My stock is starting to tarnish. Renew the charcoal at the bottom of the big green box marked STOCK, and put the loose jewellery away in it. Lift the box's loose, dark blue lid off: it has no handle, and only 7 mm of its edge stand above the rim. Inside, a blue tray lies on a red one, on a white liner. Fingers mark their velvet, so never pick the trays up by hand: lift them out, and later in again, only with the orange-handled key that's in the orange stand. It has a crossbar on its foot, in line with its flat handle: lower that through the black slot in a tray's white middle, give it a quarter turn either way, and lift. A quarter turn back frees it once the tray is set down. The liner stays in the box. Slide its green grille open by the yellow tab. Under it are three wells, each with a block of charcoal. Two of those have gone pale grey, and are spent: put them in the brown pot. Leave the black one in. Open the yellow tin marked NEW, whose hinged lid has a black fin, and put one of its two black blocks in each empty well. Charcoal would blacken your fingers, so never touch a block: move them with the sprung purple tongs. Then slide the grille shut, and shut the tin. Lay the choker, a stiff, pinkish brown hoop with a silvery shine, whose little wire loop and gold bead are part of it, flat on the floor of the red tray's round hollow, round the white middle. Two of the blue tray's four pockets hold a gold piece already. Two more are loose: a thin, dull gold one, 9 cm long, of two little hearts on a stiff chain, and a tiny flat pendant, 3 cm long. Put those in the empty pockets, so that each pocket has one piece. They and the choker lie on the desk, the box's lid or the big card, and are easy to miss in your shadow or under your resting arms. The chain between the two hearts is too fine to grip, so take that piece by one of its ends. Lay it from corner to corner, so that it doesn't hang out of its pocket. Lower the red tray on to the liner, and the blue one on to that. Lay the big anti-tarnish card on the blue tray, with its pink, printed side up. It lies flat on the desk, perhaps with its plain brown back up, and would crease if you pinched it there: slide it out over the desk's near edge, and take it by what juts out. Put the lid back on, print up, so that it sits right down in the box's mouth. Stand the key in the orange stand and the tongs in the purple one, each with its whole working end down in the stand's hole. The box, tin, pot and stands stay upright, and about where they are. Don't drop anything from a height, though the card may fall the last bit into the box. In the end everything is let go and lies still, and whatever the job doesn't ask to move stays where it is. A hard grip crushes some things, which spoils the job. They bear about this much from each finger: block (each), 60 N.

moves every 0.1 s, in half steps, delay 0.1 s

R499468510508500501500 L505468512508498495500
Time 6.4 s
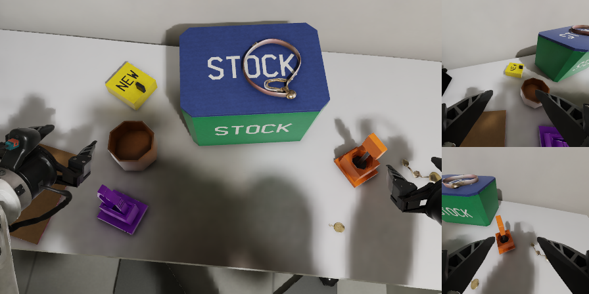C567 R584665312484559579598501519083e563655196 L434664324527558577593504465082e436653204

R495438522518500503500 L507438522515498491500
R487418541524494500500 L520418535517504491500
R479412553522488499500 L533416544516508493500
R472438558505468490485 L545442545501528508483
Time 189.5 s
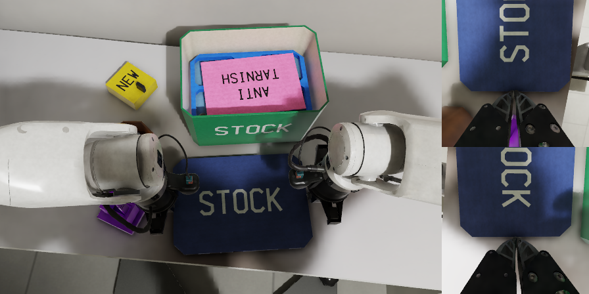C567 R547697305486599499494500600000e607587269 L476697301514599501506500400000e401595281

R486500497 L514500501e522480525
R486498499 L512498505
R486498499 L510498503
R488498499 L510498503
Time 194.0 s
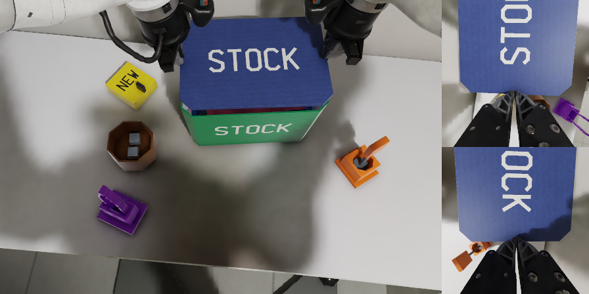C567 R550655359487599499495500600000e582576287 L482655356513599502507501400000e433562294

R488514497 L508514493
R490512497 L508512495
R490512497 L508512495
R492508497 L510506495
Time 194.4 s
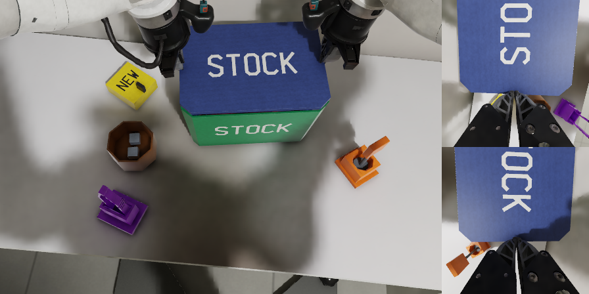C567 R549658359487599499494500600000e582578287 L481658356512599501508500400000e433563295

R492502497 L510502495
R492500499 L510500495
R492500499 L510500495
R492500499 L510500495
R490500499 L510500495
R490500499 L510500495
R492500497 L510500495
R492500497 L510500495
R504498498 L496498494
R518494499 L482494493
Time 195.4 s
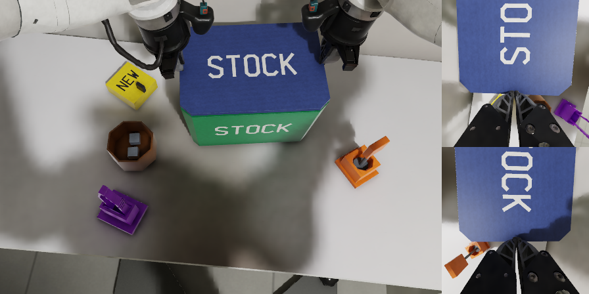C567 R549658359487599499493500600000e582578287 L481658356513599501508500400000e432563294

R526458500500500506518 L476458494499500492518
R530424504501502510518 L474426496501500488518
R535420510499502522540 L468426498505500478540
R539436511500500530540 L464444494502500470540e417508457
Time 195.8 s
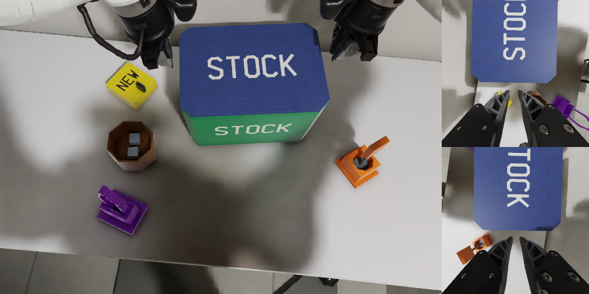C567 R553649359480598498492501600023e585576285 L477648355521598502507500400022e425560290

R533470510501504518530 L476474494499500482530e448514477
R512494505500502504512 L498494496500500496512
L504502496
hold
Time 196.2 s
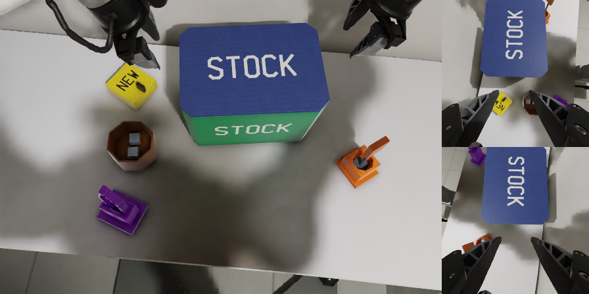C567 R557643360469595498492500600059e587576284 L473643354531595502507499400059e416561286

hold
hold
hold
hold
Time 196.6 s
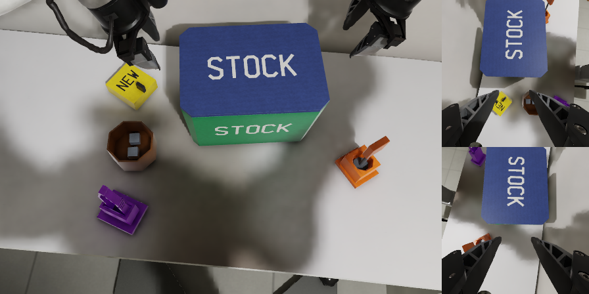C567 R558643360469595498492500600059e587576284 L473643354531595502507499400059e416561286

hold
hold
hold
hold
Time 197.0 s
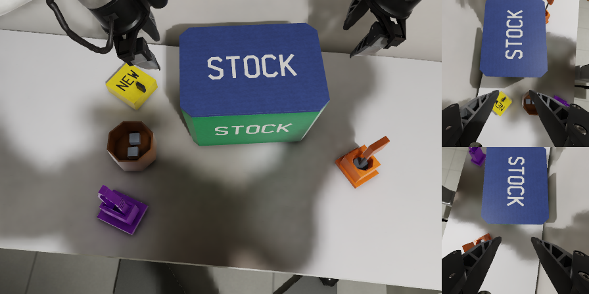C567 R558643360469595498492500600059e587576284 L473643354531595502507499400059e416561286

hold
hold
hold
hold
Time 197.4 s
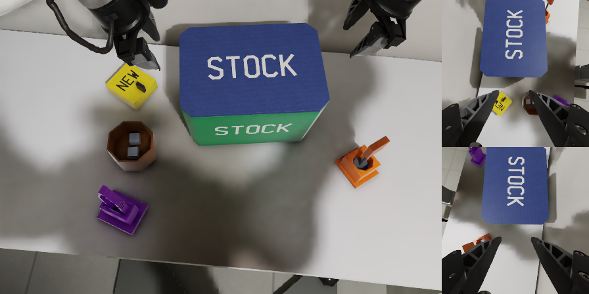C567 R558643360469595498492500600059e587576284 L473643354531595502507499400059e416561286

done
